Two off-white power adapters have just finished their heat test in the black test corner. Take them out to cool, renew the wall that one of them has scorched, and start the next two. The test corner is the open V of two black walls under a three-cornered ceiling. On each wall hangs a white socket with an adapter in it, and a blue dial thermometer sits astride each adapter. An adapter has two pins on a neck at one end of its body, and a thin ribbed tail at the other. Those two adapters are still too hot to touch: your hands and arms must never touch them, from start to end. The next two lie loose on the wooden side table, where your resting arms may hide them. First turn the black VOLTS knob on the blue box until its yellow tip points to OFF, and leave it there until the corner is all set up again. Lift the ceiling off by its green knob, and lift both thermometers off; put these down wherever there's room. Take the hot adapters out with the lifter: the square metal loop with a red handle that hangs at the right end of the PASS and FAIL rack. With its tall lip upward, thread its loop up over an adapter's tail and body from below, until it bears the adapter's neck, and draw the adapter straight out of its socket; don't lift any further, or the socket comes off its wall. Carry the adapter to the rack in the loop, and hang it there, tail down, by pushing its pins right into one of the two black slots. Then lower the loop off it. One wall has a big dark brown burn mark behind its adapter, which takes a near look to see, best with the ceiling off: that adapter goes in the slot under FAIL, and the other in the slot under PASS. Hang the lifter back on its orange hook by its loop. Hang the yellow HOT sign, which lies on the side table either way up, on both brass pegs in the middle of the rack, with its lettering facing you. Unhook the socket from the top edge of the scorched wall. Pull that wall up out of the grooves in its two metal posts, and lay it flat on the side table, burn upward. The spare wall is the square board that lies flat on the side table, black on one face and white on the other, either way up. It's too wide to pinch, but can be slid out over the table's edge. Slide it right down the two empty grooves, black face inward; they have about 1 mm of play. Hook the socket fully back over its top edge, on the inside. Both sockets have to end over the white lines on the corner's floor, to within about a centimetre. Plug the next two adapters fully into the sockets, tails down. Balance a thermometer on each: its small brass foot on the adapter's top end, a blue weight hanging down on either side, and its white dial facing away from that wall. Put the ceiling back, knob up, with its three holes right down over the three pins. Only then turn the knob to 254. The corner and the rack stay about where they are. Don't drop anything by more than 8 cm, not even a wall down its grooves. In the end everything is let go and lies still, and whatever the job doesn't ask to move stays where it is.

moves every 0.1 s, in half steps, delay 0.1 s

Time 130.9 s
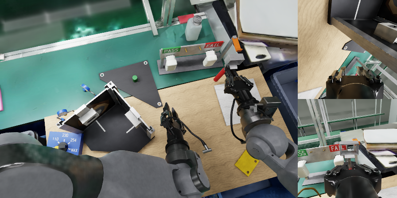C573 R571657331488533594599508510008e628602191 L516669296496557582432438539036e455564245

R533494513511494488493
R526496508506496492493
R515498505
R506498503
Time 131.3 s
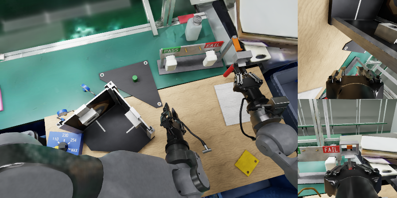C573 R577656334487528595599499514008e629601189 L516670296496557582432439540036e455563245

hold
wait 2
R496506514500500503493
R491514529498502504493
R491512541
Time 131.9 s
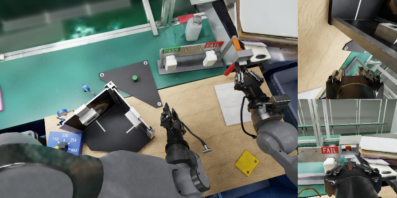C573 R577656336487528595599500514008e629602191 L516670296496557582432439540036e455563245

R494506544
R501504537
R500506527
R499514517
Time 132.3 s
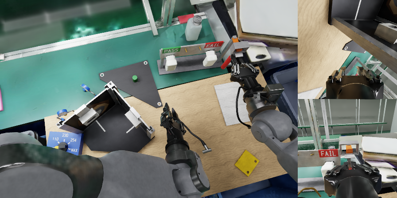C573 R576657343487528595599500514008e625603196 L516670296496557582432439540036e455563245

R498516510
R498520504
R499520501
R497516500e494496508
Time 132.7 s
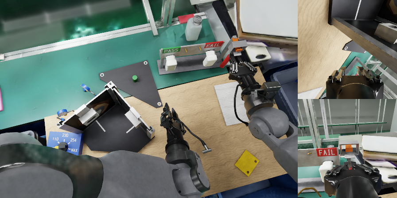C573 R576660346487528595599500513008e623604199 L516670296496557582432439540036e455563245

R499508499e495492507
hold
hold
hold
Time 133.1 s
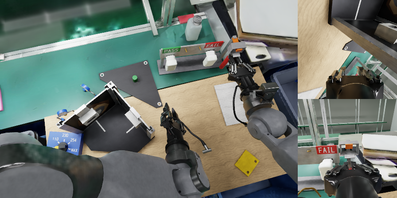C573 R576661346487528595599500513008e622604199 L516670296496557582432439540036e455563245

hold
R499502501500500500527
R499502501500500500527
R500502500500500500521
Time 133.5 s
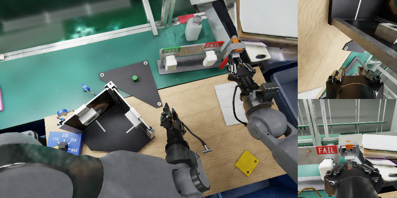C573 R575661346487528595599500513020e622604199 L516670296496557582432439540036e455563245

R501502499500500500505
hold
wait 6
R503494479
R505488458
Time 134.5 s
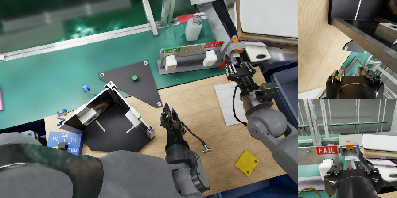C573 R575661345487528595599500513033e623603198 L516670296496557582432439540036e455563245

R506482444
R500480438
R498488462
R494494487
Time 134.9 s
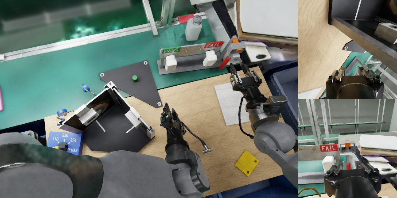C573 R578659335488528595599500513033e628601191 L516670296496557582432439540036e455563245

R494496500
R499498501
R499498501
hold
R501500489499492493540
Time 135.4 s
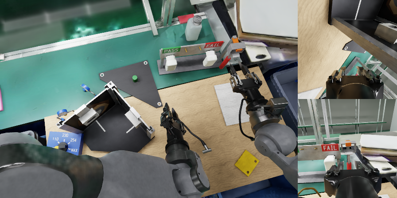C573 R577658334487528595599501513033e629600190 L516670296496557582432439540036e455563245

R503504473496484487540
R511506461494478481533
R508508455493474477514
R508506455493472477500
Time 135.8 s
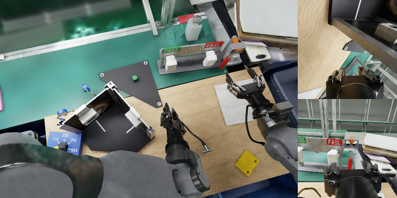C573 R577660327478533592596490527075e632597185 L516670296496557582432439540036e455563245

R507508454494472478500
R509506454494472478500
R508508452493472477500
R511506455494474476500
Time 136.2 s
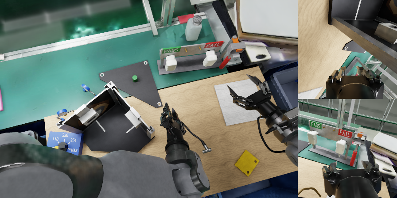C573 R578662318466541584586479545077e635593178 L516670296496557582432439540036e455563245

R511506455494474476500
R509508454493472477500
R509506454494472478500
R515506457494474478500
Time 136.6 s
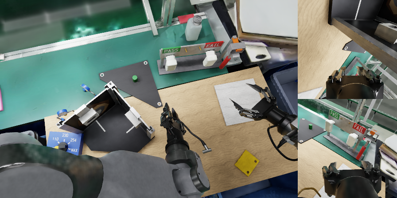C573 R579664308457552573570467564077e636589173 L516670296496557582432439540036e455563245

R512506457494472478500
R511504458496472477500
R513504458494474476500
R511504455493472477500
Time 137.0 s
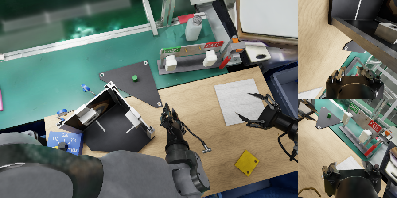C573 R581667296452565559545461580077e636584170 L516670296496557582432439540036e455563245

R509504457496472477500e499490493
R511506458496472477500e500492494
R506504456494472478500
R508504458494472478500
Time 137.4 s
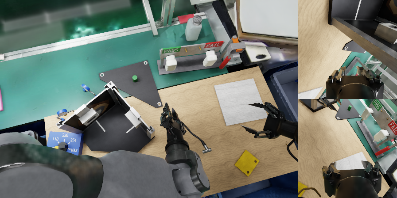C573 R584669286453576545520459589077e636581169 L516670296496557582432439540036e455563245

R506506456493472477500
R506508456494472476500
R504506456496470477500
R504506453494470478500
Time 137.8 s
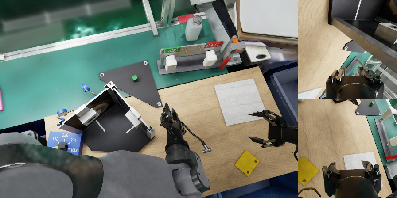C573 R586671278458584533497462592077e635578169 L516670296496557582432439540036e455563245

R504506453493472477500
R504506453493472477500
R504508453494470478500
R505508452494470478500
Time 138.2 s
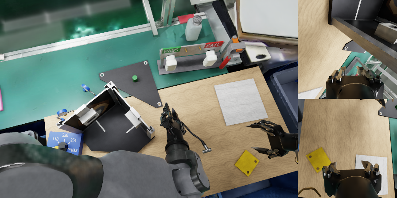C573 R587673267467592520471470591077e633574169 L516670296496557582432439540036e455563245

R502508452493470477500
R501508453493470477500
R504508453493470477500
R505508452494472478500e497492500
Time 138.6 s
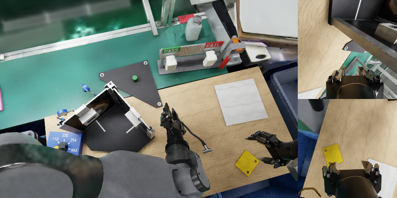C573 R589675256482598509445483582077e632570170 L516670296496557582432439540036e455563245

R504508453494472478500e497494500
R499506463495476483500
R497502473496482487500
R498502480498488491500
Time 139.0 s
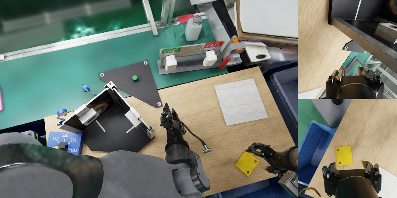C573 R591677248494600503431494572077e631568170 L516670296496557582432439540036e455563245

R499502484499490493500
R499500493499494496500
hold
hold
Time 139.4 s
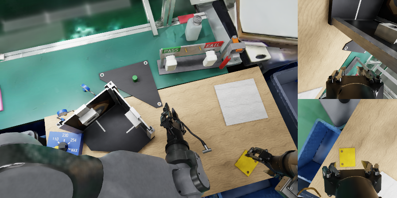C573 R591677245499600501426499567077e630567171 L516670296496557582432439540036e455563245

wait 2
R503522500
R504544499
R505556493
R503554494499498501500
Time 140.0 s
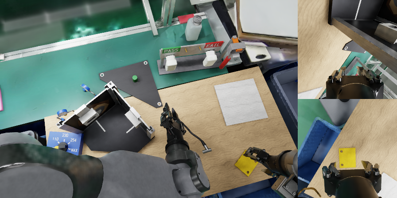C573 R591682245499600502426498567077e630569172 L516670296496557582432439540036e455563245

R502544496
R502534496
R500524500
R500520500
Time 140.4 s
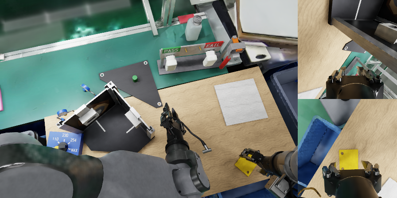C573 R592690245499600501425498566077e631572174 L516670296496557582432439540036e455563245

R500512500
R501506499
hold
hold
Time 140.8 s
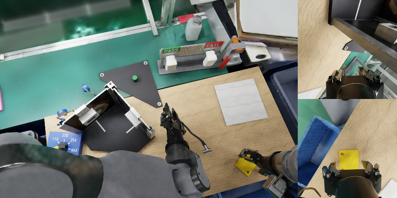C573 R592692245499600501425498566077e631572175 L516670296496557582432439540036e455563245

R500502500500500500494
R500502500500500500494
R500502500500500500488
R500502500500502500488
R499502501500502500488
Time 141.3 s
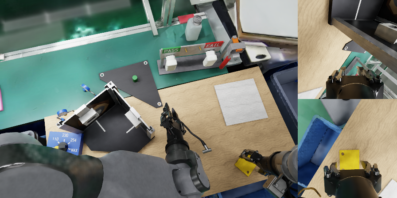C573 R592692244499600501425499566069e631572175 L516670296496557582432439540036e455563245

R497500500501502501488
R497500500501500501488
R497500500501500501488
R497500500500500500494
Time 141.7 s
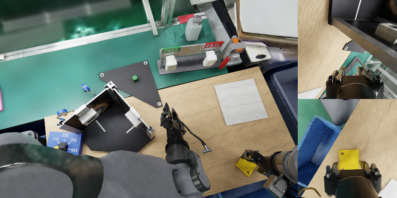C573 R592692245499600501425499566062e631572175 L516670296496557582432439540036e455563245

R497500500499500501494
R497500500499500501494
R500500500500500500504
R499502499
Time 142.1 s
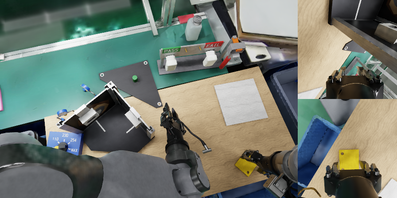C573 R592692245499600501425499567062e631572175 L516670296496557582432439540036e455563245

hold
R499472499 L516490491496510496540
R499442499 L531478480493520493540
R496434504500504503500 L541464471492530488540
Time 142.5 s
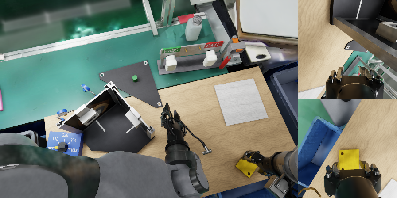C573 R592689244499600500425500567062e631571174 L518669294501559581433441544057e452562244

R494446503497506506500 L550462463492536485521
R496466501494510508500 L549462459492536485509
R494480503492514510500 L550466454492536485500
R493488501488520511500 L549468450495536486500
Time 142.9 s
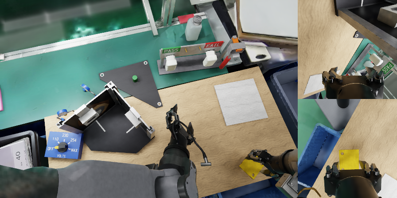C573 R591680243494600496430499571062e630569172 L529662287528562573441451564087e440557239

R490490498485526513500 L548472446496536487500
R490492498482528516500 L546478437496536487500
R490492498481528517500 L544482436499536487500
R492492500482528516500e488494519 L542490427502536487500
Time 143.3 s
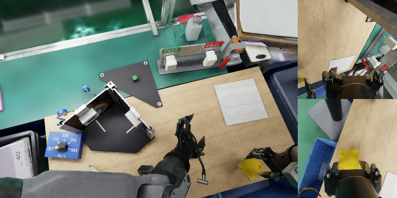C573 R588678242481597486444501583062e630569174 L541657275553560561457458580087e430556236

R490492498481528515500e488490519 L541494420504536486500
R493490498481528515500 L540504410505536488500e503506506
R492492500482530516500 L538512404508534488500e519508512
R492494497482530516500 L535522396511534488500
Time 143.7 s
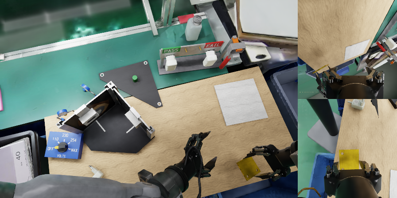C573 R585676241466591478461508592062e628569178 L551654258573550546475457587087e427558236

R490494495482528516500e494500511 L530528392512532486500
R490494495479528516500e492496512 L522530408510524491500
R493494495481528515500 L515528427507518493500
R493492498482528516500 L512516451506512495500
